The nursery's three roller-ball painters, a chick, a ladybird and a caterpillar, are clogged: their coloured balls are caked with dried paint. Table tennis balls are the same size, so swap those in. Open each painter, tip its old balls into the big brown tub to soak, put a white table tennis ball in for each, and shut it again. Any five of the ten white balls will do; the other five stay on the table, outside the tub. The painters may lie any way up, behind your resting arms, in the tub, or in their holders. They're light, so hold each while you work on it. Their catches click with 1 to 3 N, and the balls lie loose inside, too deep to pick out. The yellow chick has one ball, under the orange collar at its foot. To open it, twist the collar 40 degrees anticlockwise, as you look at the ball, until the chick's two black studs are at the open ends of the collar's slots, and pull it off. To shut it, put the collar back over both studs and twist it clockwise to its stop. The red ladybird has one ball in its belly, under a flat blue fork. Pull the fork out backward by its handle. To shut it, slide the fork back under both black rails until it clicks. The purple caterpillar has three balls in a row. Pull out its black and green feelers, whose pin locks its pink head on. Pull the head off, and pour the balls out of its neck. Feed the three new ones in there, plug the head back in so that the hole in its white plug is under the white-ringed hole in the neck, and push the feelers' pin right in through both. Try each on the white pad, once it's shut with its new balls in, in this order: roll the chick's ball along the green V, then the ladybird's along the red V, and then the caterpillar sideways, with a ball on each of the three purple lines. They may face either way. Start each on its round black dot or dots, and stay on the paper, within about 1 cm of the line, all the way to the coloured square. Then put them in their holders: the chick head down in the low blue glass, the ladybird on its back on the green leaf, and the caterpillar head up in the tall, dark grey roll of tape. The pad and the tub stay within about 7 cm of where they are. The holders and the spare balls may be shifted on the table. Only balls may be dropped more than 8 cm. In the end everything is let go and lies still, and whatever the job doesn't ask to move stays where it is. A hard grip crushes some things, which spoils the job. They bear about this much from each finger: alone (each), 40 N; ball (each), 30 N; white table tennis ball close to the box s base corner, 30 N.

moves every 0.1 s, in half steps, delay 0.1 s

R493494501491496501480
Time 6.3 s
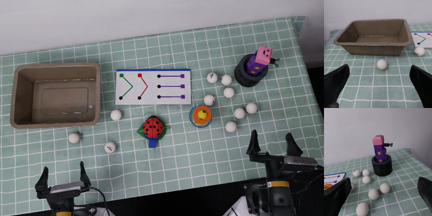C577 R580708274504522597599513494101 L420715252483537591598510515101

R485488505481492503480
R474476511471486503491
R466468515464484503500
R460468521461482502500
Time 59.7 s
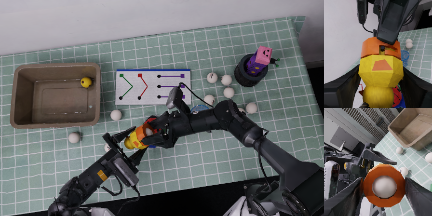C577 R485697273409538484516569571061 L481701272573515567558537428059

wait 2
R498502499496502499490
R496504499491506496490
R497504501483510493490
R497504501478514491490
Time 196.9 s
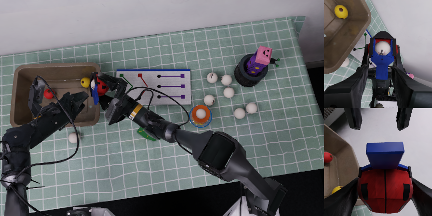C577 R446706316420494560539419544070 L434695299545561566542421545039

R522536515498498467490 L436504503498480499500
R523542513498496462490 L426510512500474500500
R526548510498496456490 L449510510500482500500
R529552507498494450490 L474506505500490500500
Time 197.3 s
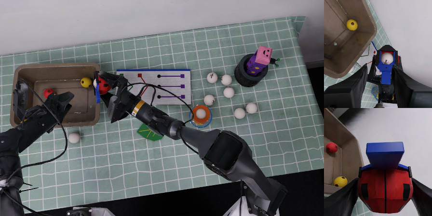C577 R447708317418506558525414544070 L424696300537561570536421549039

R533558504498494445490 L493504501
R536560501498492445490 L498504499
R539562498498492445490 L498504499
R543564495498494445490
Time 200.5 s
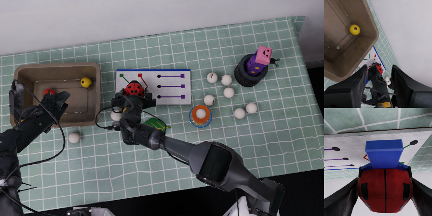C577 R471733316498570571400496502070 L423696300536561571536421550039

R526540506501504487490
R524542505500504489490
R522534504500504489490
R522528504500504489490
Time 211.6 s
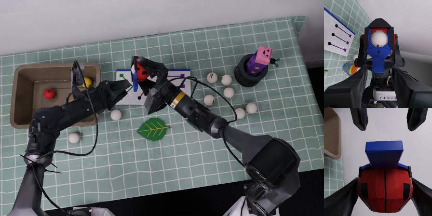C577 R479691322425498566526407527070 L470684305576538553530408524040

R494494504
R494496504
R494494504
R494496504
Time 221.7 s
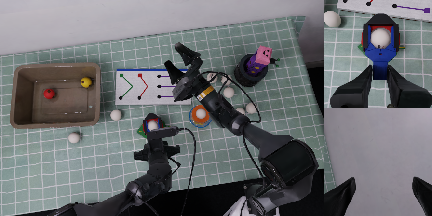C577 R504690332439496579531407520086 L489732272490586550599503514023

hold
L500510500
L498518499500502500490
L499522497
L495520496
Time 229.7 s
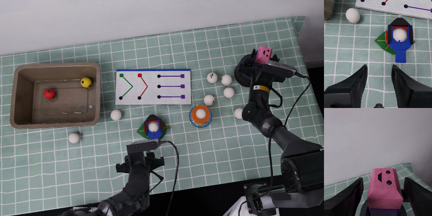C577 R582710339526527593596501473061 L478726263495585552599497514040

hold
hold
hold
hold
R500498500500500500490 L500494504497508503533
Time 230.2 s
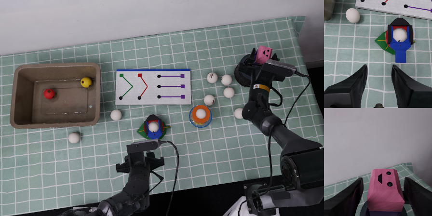C577 R582710340526527593596501473061 L478726263495585552599497514040

R500500500500500500490 L500488506495516507533
R500500500500500500481 L504480512494528510519
R500500500500500500481 L509474516492536510500
R500500500500500500481 L515468521494542509500
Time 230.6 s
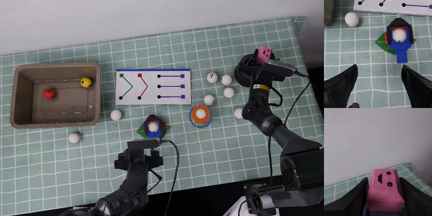C577 R582710340526527593596501473040 L477724265496587550600503501073

R500500500500500500481 L519464523497546507500
R500500500500500500490 L524462527500546506500
R500500500500500500490 L524460531505548504500
R500472500500500500490 L527458534509548504500
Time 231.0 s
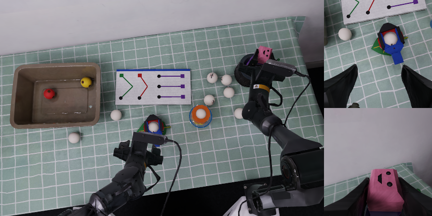C577 R582710340526527593596501473040 L479719269505588548597508476073

R500444500 L530456538513546501500
R501422498 L533454541517544500500
R503406499 L534454544522544500500
R505400498 L535454546523542501500
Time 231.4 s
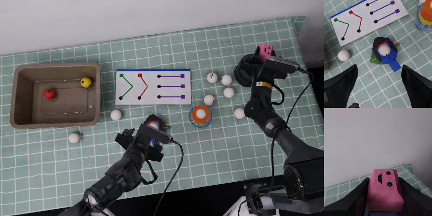C577 R581702340525529592597501474040 L483713275515584552587514452073

R505400498 L539454548528542500500
R491414505504498512490 L541456549530540501500
R478428513503496525490 L542458547530538501500
R462452519505492536490 L544464547532536502500
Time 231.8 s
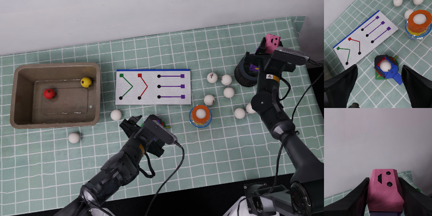C577 R579690341523530593597506475040 L488706283527576559573524436073

R453470522505488543490 L546468546532536502500
R446482522502488548490 L549474543532536500500
R444490521500488549490 L550474542534536501500
R446498522498488549490 L552478538534534501500
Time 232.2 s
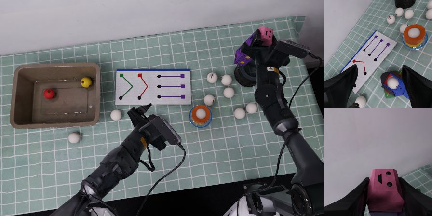C577 R571687345509533594593530480040 L495702289539565565558537428073

R447504520495490550490 L551482533533534503500
R446506517491490550490 L550486531535534503500
R447506513490490548490 L550490526535534503500
R448508512487492549490 L549494522535534503500
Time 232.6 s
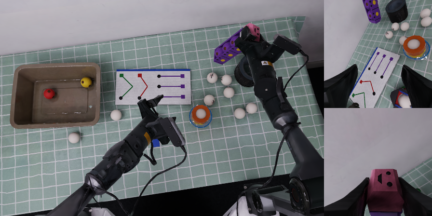C577 R562690348494539592583553483040 L502700294551553568543552426073

R451510510486496551490 L546500518535534505500
R451510509484496550490 L543504517534532507500
R453510505483498549490 L539506516536530508500
R452510502479498548490 L533508515538528507500
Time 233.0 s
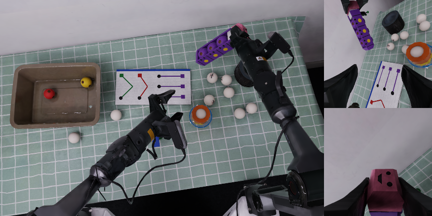C577 R554694349481544588567571479040 L509700297562543566526568431073

R452512500477500547490 L528508516538526507500
R454512497473500545490 L520506519538522507500
R457514494472500543490 L516506519540520507500
R458514492471502540490 L511506522542516508500
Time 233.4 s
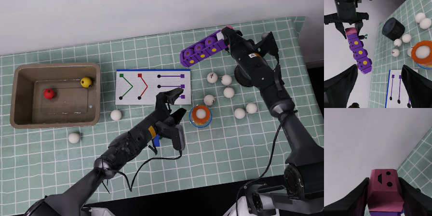C577 R546698348470551580548581467040 L512701299570532564512583446073

R461516491469504539490 L506506524544514509500
R464516488467506539490 L498506527544508509500
R465516486466506536490 L493506527544506509500
R467516485464506535490 L488504530546502510500
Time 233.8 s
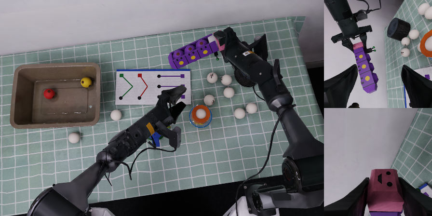C577 R540702346461558571529581450040 L513702302573520565502595468073

R470516484464508535490 L486504531545498511500
R473516481463510533490 L480504533544496513500
R474516479462512530490 L475504535544492513500
R477514478461512528490 L471506536542490514500
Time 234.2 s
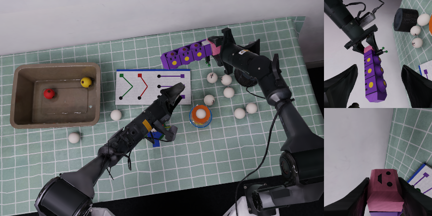C577 R536706343454565560513572432040 L510703307573509568494600493073

R479516477459514527490 L469506535542488514500
R480516475458514524490 L466506536541484516500
R482516474457516522490 L466506538540482518500
R486516471456518519490 L466506542539480520500
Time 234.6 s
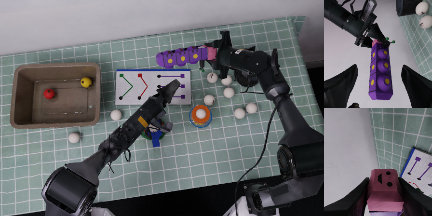C577 R533710339450572548499555416040 L505704312568500573483597516073

R488516470456518519490 L468506543538480519500
R491508479471512514490 L478502534525486512500
R493502484479510509490 L494494530514492503500
R496498490484508507490 L508492529507496499500
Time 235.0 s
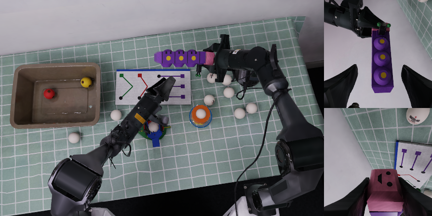C577 R532713335448577538489537408040 L502706317564495577472591529073

R496496490487506506490 L512492529
R494496489487504506490 L513498527
R495496491490504504490 L512502524
R495496491490504504490 L511506522498496499500
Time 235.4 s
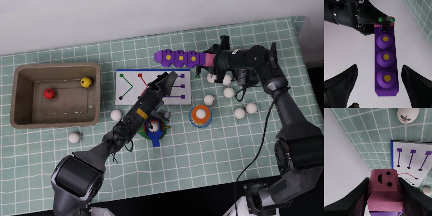C577 R532714334449579534485531406040 L504704321563492577472591532073

R497496492491504505490 L512506520
R495496491491504505490 L512506520
R496494494494504504490 L512506513
R495494496496502505490 L510508508
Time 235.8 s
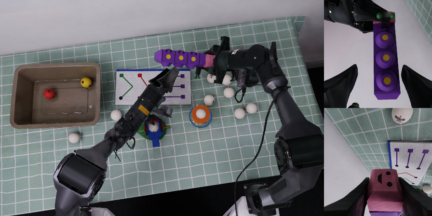C577 R532714333449580532482527405040 L505704324562492578472590532073

R496492499 L506508507
R494492498 L505508504
R494490498 L505506504
R494490498 L505506504
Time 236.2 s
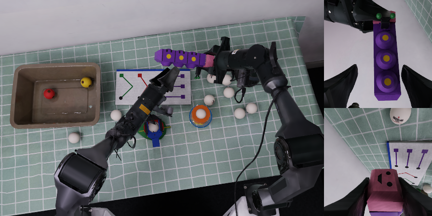C577 R532715333449580531482526405040 L505704324562492578472591532073

R494490498 L503506503
R496492500
R497492501
R497494501
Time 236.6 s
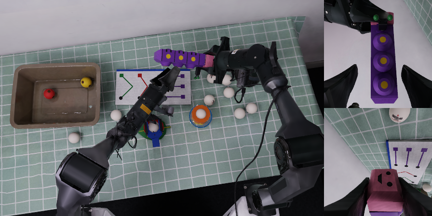C577 R531714333448579531482525405040 L505705324562493578472591531073

hold
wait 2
L506504507502494494500
L513508511502488490500
L519502523504490491500
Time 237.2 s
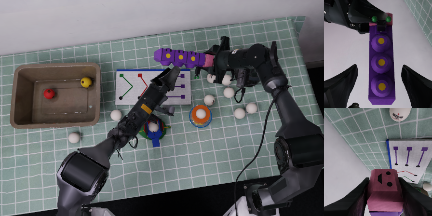C577 R531714333448579531482525405040 L507707325560492580473592529073

L522492530505492493500
L523484535506496496500
L519488533
L518494526
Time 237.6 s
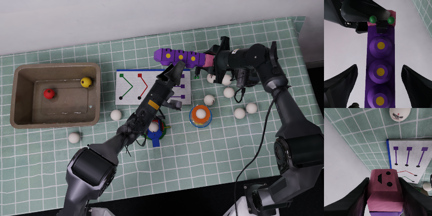C577 R531714333448579531482525405040 L511705331557488582475592530073

L511498515
L508498512
L508498512
L509498514
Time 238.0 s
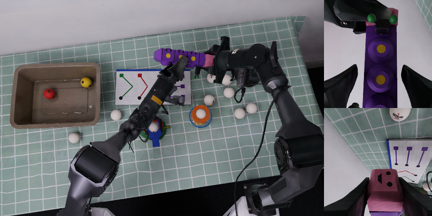C577 R531714333448579531482525405040 L512705334557489582475592530073

L509498514
L509496514
L508496512
L506498507
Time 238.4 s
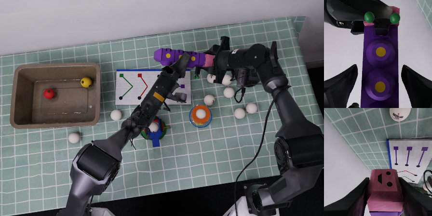C577 R531714333448579531482525405040 L514705336557489582475592530073

L503500503
hold
hold
hold
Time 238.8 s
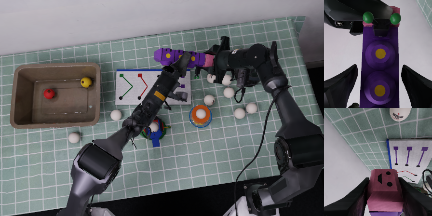C577 R531714333448579531482525405040 L514705336557489582475592530073

hold
L500498500500500500490
L500500500500500500490
L500500500500500500481
L500500500500500500481
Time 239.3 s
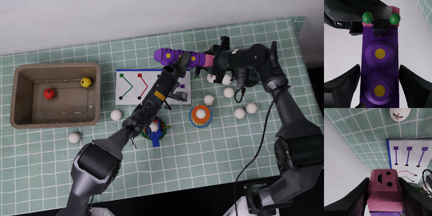C577 R531714333448579531482525405040 L514705336557489582475592530056

L500500500500500500481
L500500500500500500481
L500500500500500500490
L500500500500500500490
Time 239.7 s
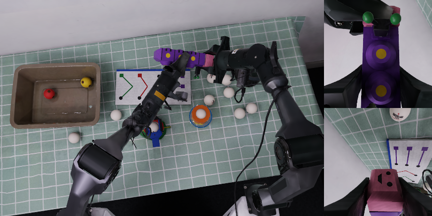C577 R531714333448579531482525405040 L514705336557489582475592530049

L500500500500500500490
hold
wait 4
R500500500500500500517
R500500500500500500517
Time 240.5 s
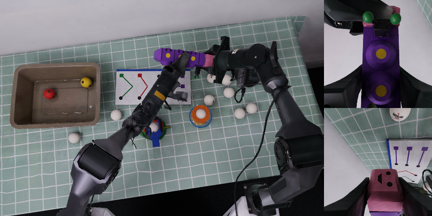C577 R531714333447579531482525405045 L514705337557489582474592530049

R500500500500500500511
L501492498
R514484491 L499488497
R528464483 L499488497
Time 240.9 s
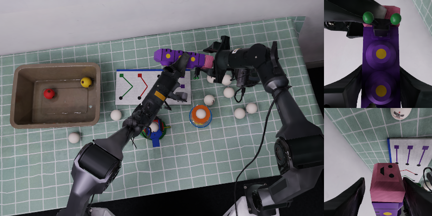C577 R531712333447579532482526405055 L514706337557491582474592529049

R539448477 L498490499
R548444476 L498490499
R537446472502492494500 L491492494497498490490
R524448471507482492500 L483496489490496481490
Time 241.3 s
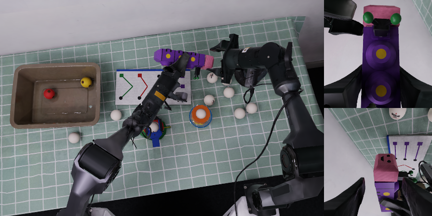C577 R536702330446578532482526405055 L514707336556490582474592529049

R498462471513470490500 L472500483481492471490
R480474475518462488500 L467502480477490465490
R468486479520458488500 L463502479477490461490
R461492480522458487500 L461502478475488460490
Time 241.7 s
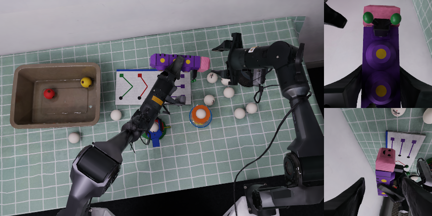C577 R534696326444577529499534406055 L509708333550492586488598516049

R458494481524458488500 L459504479476488458490
R455494482523458490500 L457504479476488458490
R456494480523458490500 L457504479476488458490
R456494480525458491500 L456506476475488460490
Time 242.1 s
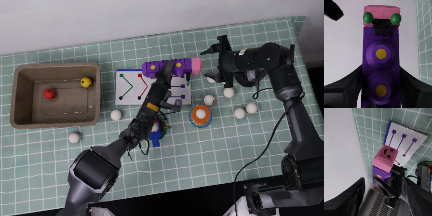C577 R527694322441577525522545414055 L502710329542495591508600501049

R454494480524458493500 L456506476477486461490
R454492480524458493500 L456508476477486461490
R454490480526458493500 L456508476478486459490
R453490477526458495500 L456508476478486459490
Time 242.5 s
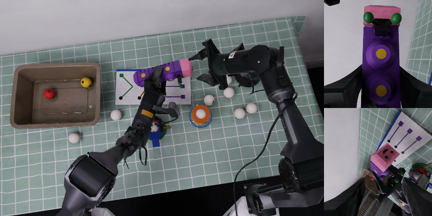C577 R519693319438576521543555428055 L495712325533501594529595489049

R454490475526458495500 L454508475478486459490
R454490475526458495500 L455510473478486459490
R454490475527458496500 L455512473478486459490
R453492473527458496500 L457514472476486458490
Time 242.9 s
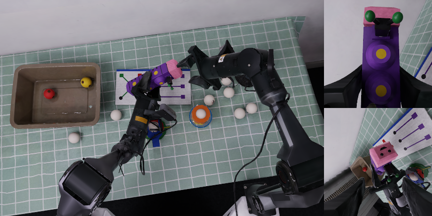C577 R512692315435575516559562448055 L487713321525506597550585482049

R448502475525460497500 L459514473477486461490
R445510480523466496500 L465516475478488463490
R454512490520474499500 L473516481481492471490
R462522502513486499500 L485514488487496484490
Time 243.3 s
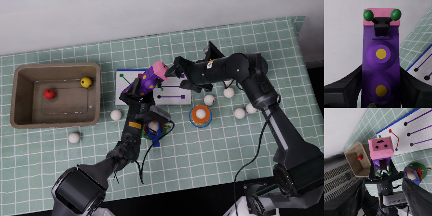C577 R504691310433574511568566469055 L481714317519512598567571479049

R472530510507494499500 L496510494492498493490
R478534513 L499506497
R482534512 L501506498
R484534509 L501506498
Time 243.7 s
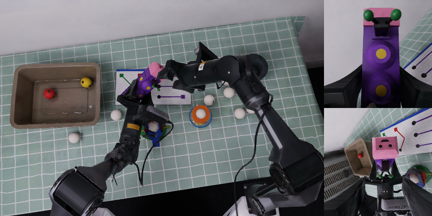C577 R500693311433573512569568473055 L480715317517513598569569478049

R486532507 L503506499
R486532507 L503504499
R489534506
R491532507
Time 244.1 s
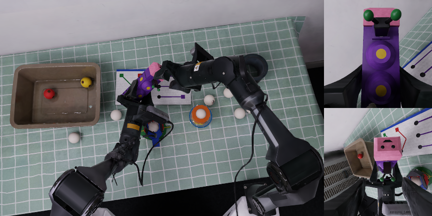C577 R497695311433573512569568474055 L480716316518515597570568477049

R493528506
R496522505
R499520504
R500520504
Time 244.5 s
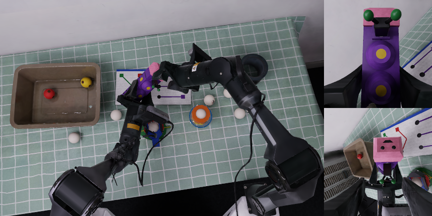C577 R497696311433573512569568474055 L480716316518515597570568477049

R500520504
R500520504
R501516503
R499510502
R500504500
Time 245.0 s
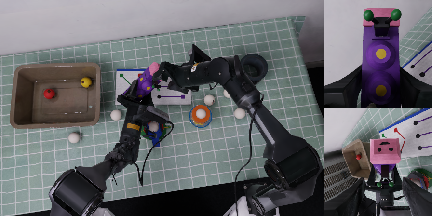C577 R497699312433574512569567473055 L480716316518515597570568477049

hold
hold
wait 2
R493508501499498502490
R486516503499496502490
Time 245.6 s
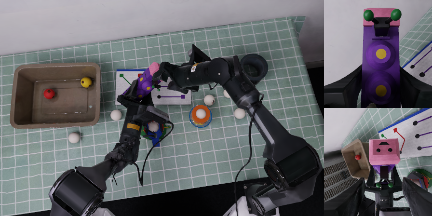C577 R497699312433574512569567473051 L480716316518515597570568477049

R483520504499496502486
R488516504500498500490
R490510504502500501495
R490510503
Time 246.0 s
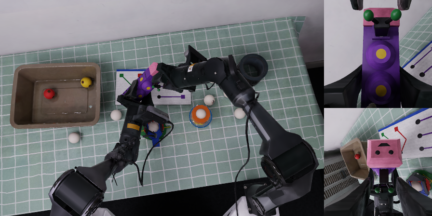C577 R494702312433573511569567474037 L480716316518515597570568477049

R488512502
R488514502
R486514503
R490510503
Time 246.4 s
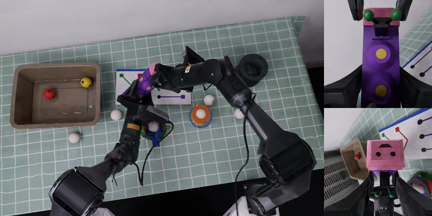C577 R492704312433573511569568475037 L480716316518515597570568477049

R495504502
hold
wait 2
R500498500500500500490
R500500500500500500490
